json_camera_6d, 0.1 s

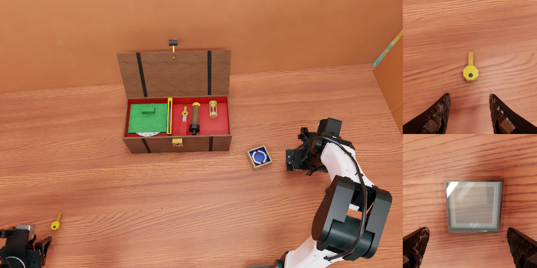R 338 102 914, -1 27 96, 100 4 0, 83. L -475 313 791, 6 -26 96, 100 7 -5, 48. Camera 909, -1 -43 -90
{"right": {"position": [0.338, 0.102, 0.914], "rotation": [0.043, -0.963, 0.267, 0.999, 0.045, 0.002], "gripper": 0.083}, "left": {"position": [-0.475, 0.313, 0.791], "rotation": [0.054, -0.964, -0.262, 0.996, 0.068, -0.048], "gripper": 0.048}}

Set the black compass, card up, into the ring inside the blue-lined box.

{"right": {"position": [0.369, 0.089, 0.851], "rotation": [0.065, -0.977, 0.203, 0.998, 0.059, -0.038], "gripper": 0.069}, "left": {"position": [-0.474, 0.313, 0.791], "rotation": [0.053, -0.964, -0.262, 0.996, 0.068, -0.049], "gripper": 0.048}}
